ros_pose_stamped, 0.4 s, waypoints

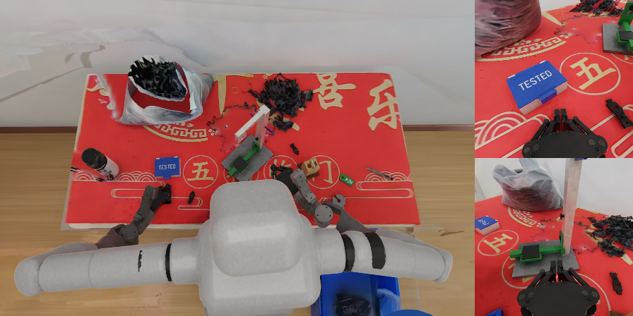R 320 -105 112, 79 57 -23, 59 -81 4, 3. L 289 307 18, 79 -43 -45, -47 -88 1, 3. Camera 0 44 1200, 32 -1 -95, -5 -100 0
right_pose: {position: {x: 0.3196, y: -0.1051, z: 0.1115}, orientation: {x: -0.740, y: -0.256, z: -0.596, w: 0.178}}
right_gripper: {position: 0.0028}
left_pose: {position: {x: 0.2892, y: 0.3067, z: 0.0183}, orientation: {x: 0.826, y: -0.205, z: 0.508, w: 0.132}}
left_gripper: {position: 0.0031}

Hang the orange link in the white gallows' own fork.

right_pose: {position: {x: 0.3068, y: -0.2083, z: 0.1276}, orientation: {x: -0.752, y: -0.173, z: -0.624, w: 0.126}}
right_gripper: {position: 0.0027}
left_pose: {position: {x: 0.2884, y: 0.3070, z: 0.0182}, orientation: {x: 0.826, y: -0.205, z: 0.508, w: 0.131}}
left_gripper: {position: 0.0030}
